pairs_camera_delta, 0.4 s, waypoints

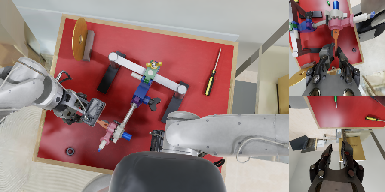R 163 132 1048, 33 18 93, 11 -98 15, 29. L -158 59 1088, 52 38 77, -46 88 -12, 7. Camera 1255, 0 -17 -99

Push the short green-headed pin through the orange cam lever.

R: position x=-63 y=+21 z=+152 rotation rx=-0.2 ry=-13.3 rz=-4.3 grip=+1 | L: position x=+0 y=+0 z=+0 rotation rx=+0.0 ry=+0.0 rz=+0.0 grip=-7
